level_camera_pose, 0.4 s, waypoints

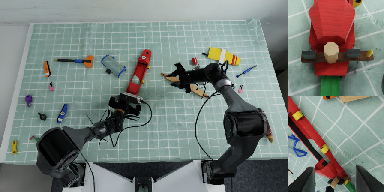R 132 821 397, -63 74 24, 41 58 -70, 39. L -72 888 313, 22 69 69, 95 2 -32, 96. Camera 928, 0 93 36, 100 0 0
R533705349437574524541558430039 L482722328522569569595502468096

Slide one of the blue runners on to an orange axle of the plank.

R566706355469591527580541455038 L482721328522569569595501468097
